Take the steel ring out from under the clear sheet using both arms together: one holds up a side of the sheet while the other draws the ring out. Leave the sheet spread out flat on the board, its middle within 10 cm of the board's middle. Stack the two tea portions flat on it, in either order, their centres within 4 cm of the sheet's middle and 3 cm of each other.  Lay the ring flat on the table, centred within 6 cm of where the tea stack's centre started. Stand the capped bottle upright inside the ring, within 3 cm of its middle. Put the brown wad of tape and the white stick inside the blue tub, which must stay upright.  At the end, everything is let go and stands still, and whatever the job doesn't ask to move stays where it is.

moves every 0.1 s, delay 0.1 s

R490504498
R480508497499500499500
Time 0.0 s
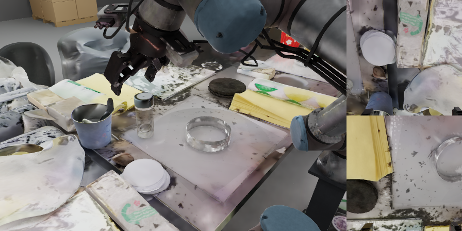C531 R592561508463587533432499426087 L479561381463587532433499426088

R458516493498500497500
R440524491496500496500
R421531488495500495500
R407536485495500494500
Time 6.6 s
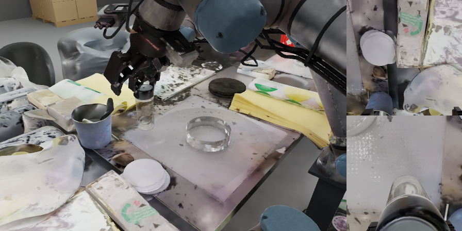C531 R473620491487598512432500426075 L479561381463587532433499426088

R507505588
R508505597
R508505602
R509506604
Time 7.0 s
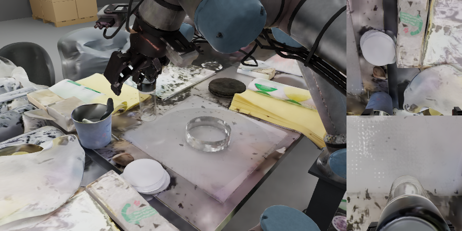C531 R475621511487598512432500426075 L479561381463587532433499426088

R509506603
R508515586
R506523568
R504528544
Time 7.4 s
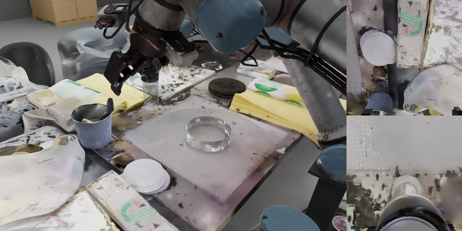C531 R476622535487598512432500426075 L479561381463587532433499426088

R503530526
R501523514
R500516507
R501511503499500499514
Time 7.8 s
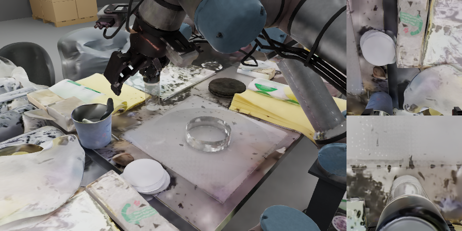C531 R477628543487598512432500426075 L479561381463587532433499426088

R500507502499500499512
R500505501499500499512
R500503501499500500512
R500503500499500500511
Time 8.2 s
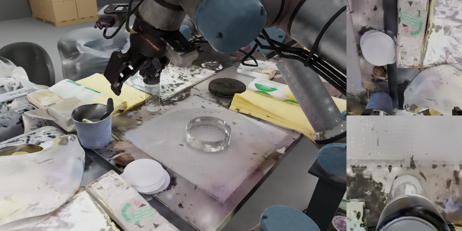C531 R477629544487598512432500426087 L479561381463587532433499426088

R501503500
R501502499
R500501499
R500501500
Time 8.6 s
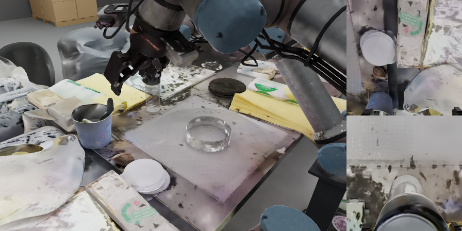C531 R477630544487599511432499426087 L479561381463587532433499426088

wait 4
R500489500 L499507508
R500479500 L497514515501500501500
R504460498 L494530532502500502489
R508442497501499500500 L491544547503499503489
R530439488503495500500 L488557561504499504480
R550442480504492499500 L486567572505499505480
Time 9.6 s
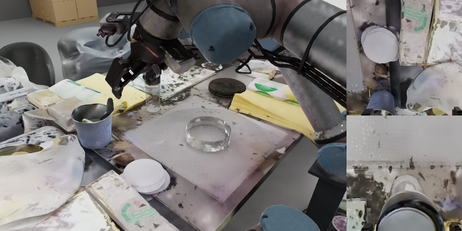C531 R478623543488599511433500426087 L478567388461586533433499425085

R572455470505488499500 L485573578505499506475
R588467464505486499500 L485577582505499506482
R597475460505484499500 L485579583505499506477
R602480457505483499500 L486580583505499506481
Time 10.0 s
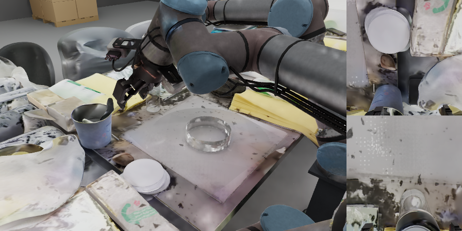C531 R496611536487598513441503420087 L473586409457582537434499425063

R605483456506482499500 L486580583506499506476
R605485455506482499500 L486580583506499506481
R606486455506482499500 L485580583506499506476
R605486455506482498500 L485580583506499506481
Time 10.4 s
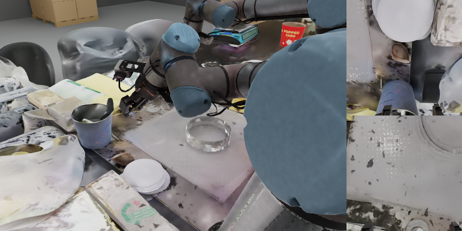C531 R521607526486598516453507412087 L469605430452578540435499424044

R605486455506482498500 L484580582505499506478
R605486455506482498500 L483581581505499506483
R601487457505483499500 L479580577505499505482
R596488459505484499500 L476579573504499504487
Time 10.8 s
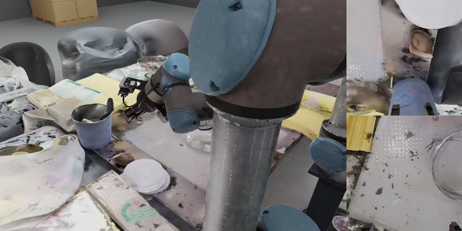C531 R544604517486597518465512407087 L466622447449574543435499424028

R580490465504487499500 L471577565503499503488
R566493471504489499500 L467576559502499503493
R544495480503493499500 L462573551502499502495
R527497487502495500500 L459571545
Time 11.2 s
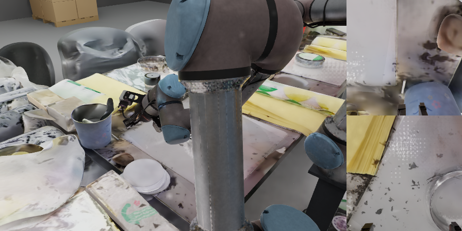C531 R565601508484597520477516404087 L458642465446571545436500423016

R514498493 L463561537
R507498496 L467552530
R503499498 L477536520
R502499499 L485523512
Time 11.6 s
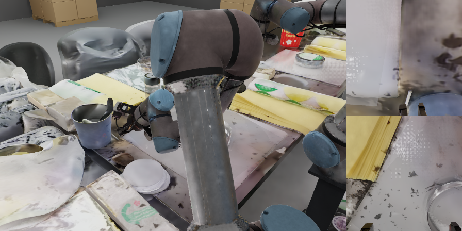C531 R569601506484597520480517404087 L451655473445571545436500423015

L492513506
L496507503
L498503501
hold
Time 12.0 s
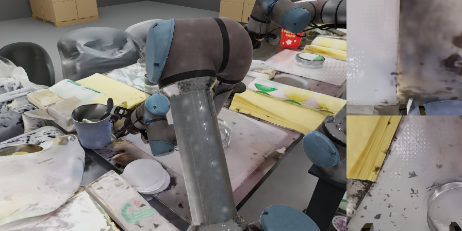C531 R569601506483597520480517403087 L448659476445571545436500423015

hold
L502498499
L502498499
L502498499
L501498499
hold
